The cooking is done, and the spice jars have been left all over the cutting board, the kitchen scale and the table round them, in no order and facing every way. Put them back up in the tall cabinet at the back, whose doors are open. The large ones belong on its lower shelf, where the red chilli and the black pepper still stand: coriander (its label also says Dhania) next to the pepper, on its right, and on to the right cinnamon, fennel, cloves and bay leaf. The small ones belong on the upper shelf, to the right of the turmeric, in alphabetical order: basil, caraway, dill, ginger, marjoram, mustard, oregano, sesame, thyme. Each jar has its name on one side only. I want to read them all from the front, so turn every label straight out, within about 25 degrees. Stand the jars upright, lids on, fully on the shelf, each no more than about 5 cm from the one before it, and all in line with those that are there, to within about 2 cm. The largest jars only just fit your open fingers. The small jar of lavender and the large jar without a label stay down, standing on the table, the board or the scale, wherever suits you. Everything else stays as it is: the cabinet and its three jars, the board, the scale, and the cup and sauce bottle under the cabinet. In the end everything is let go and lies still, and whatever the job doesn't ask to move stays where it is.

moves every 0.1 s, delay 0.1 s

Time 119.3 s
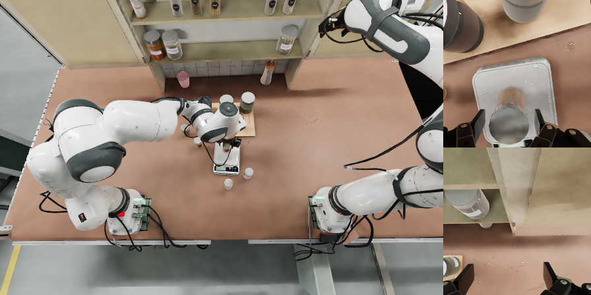C569 R616647430499593536600500503084e636594288 L506738344501600500596499473065e417607297

L498440493517491497500
L496443486527485496500
L494458477533482496500
L492474471532483496500
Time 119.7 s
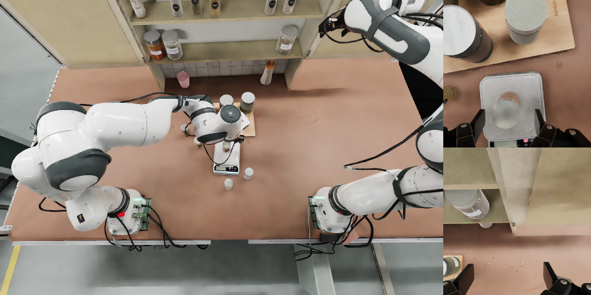C569 R616647430499593536600500503084e636594288 L509724345502598520598501482065e412603291

L491485477524487496500
L491493481527487497500
L489495486532485499500
L490498485539486501500
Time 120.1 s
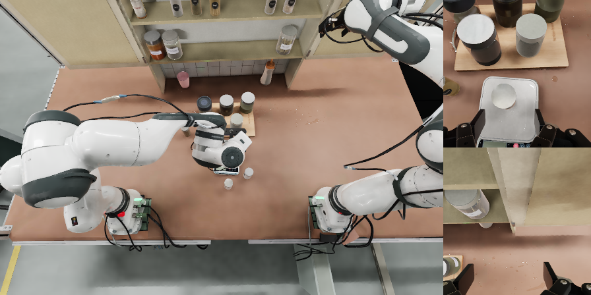C569 R616647430499593536600500503084e636594288 L509721336502587549600500497065e410600283

L496502479543488503500
L501511480541492504500
L505517486539495504500
L508519496529497503500
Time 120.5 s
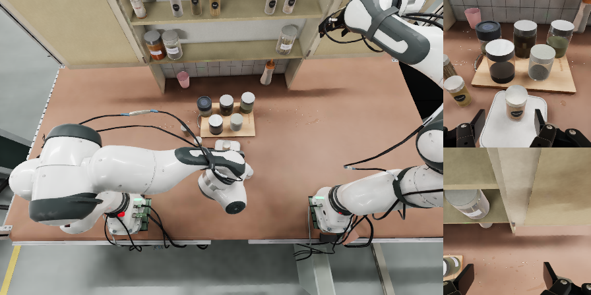C569 R616647430499593536600500503084e636594288 L506722328495559580600499507065e418604275

L508518505521497503500
L506508510512497502500
L504497513507497502500
L503489511504497501500
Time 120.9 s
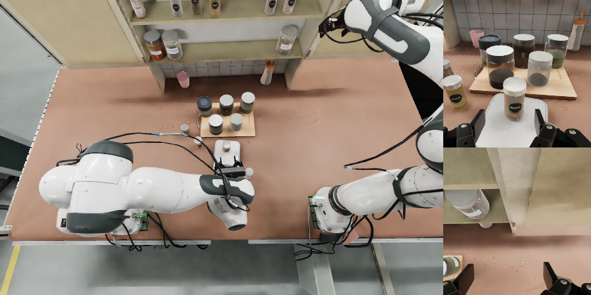C569 R616647430499593536600500503084e636594288 L507730326493542591600500507065e430613270

L501486509503498501500
L500487507503498501500
L498488506503498501500
L498490505
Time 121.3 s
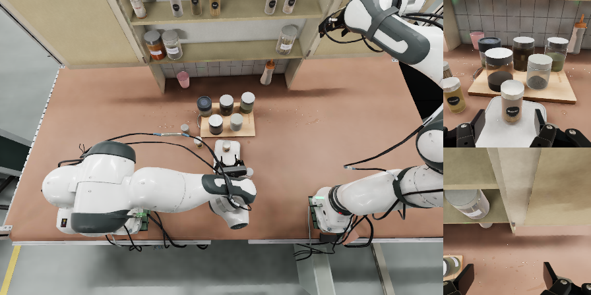C569 R616647430499593536600500503084e636594288 L508729327492540591600499509065e431614270

L499494503e499499504
L499496501
L500498499
hold
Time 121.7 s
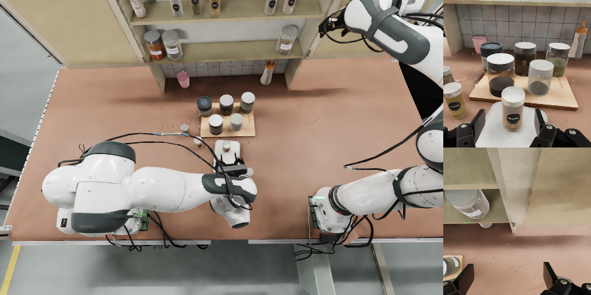C569 R616647430499593536600500503084e636594288 L508727329491538592599499510065e431614270

hold
hold
hold
hold
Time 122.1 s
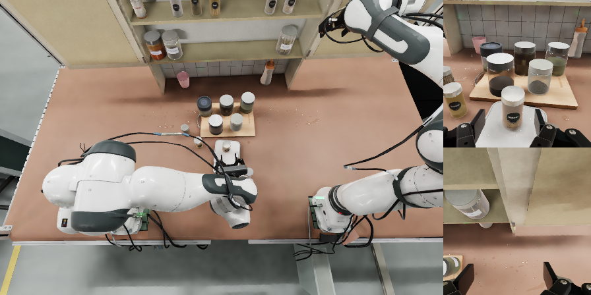C569 R616647430499593536600500503084e636594288 L508727328491539592600500510065e431614271

hold
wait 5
L499507503
L499514507
L498526517
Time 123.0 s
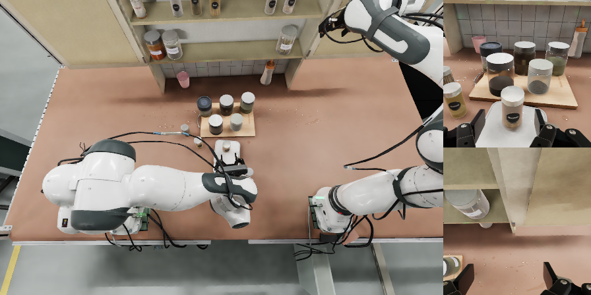C569 R616647430499593536600500503084e636594288 L508727328491539592600500510065e432614271

L497538527
L497547537
L497551543
L499545541
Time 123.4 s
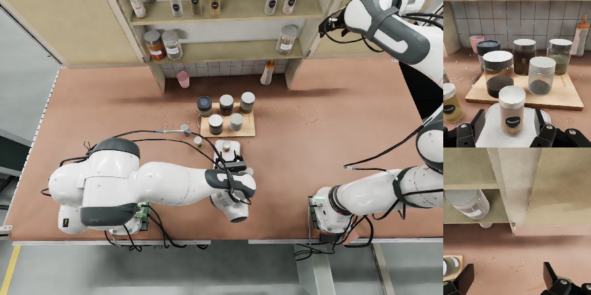C569 R616647430499593536600500503084e636594288 L507732334491538592600501509065e434616273

L502537537
L505528527
L507521520
L507516511499500497460
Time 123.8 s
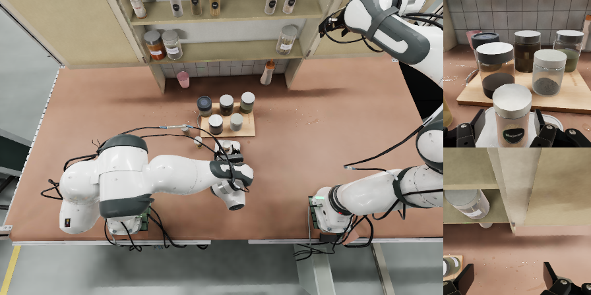C569 R616647430499593536600500503084e636594288 L505742346490538592599503510065e438621278

L507513506499500497460
L506511504500500497460
L505510503500500497472
L504511503500500498479
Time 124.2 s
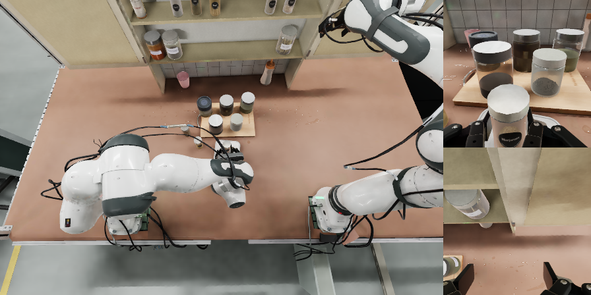C569 R616647430499593536600500503084e636594288 L506742348490539592600502510043e439622279

L504511503500500498479
L502500501500500498479
L499490499
L496475499
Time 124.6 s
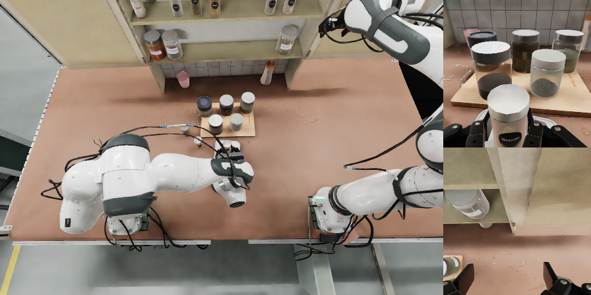C569 R616647430499593536600500503084e636594288 L506742348491539592600501510043e439622279

L493459500500502499490
L495440514500504499490
L495426527499506500490
L493417540498507501490
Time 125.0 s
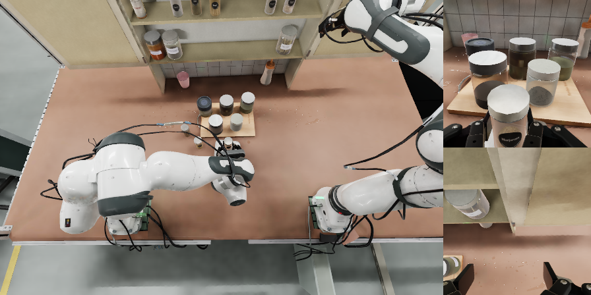C569 R616647430499593536600500503084e636594288 L509735351493538592600499508043e435619279

L490414548498507502490
L488414551498507502490
L487417551498507502490
L488419549498507502490
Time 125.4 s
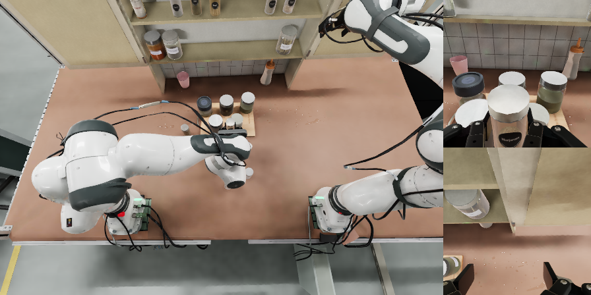C569 R616647430499593536600500503084e636594288 L511711367499538593600498502043e424609283

L490421548498507502490
L492422548499506502490
L495421549500506502490
L498420552500506501490
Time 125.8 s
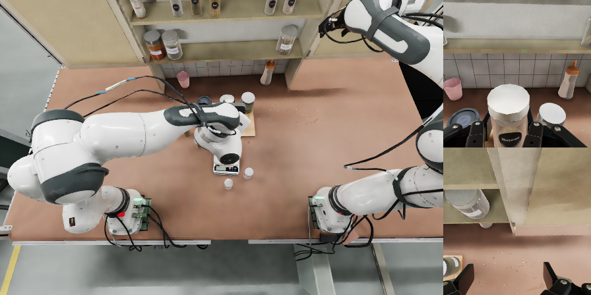C569 R616647430499593536600500503084e636594288 L509689384504539592600499496043e412602286

L500421553500506501490
L501421554500505501490
L501423554499504501490
L502424554498503501490
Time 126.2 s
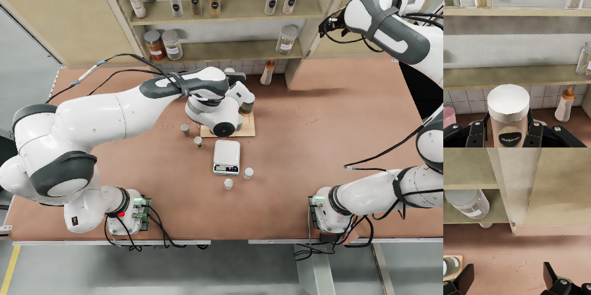C569 R616647430499593536600500503084e636594288 L509669400509538592600500491043e406600288

L503425555498503501490
L505426557
L508429560
L511438558
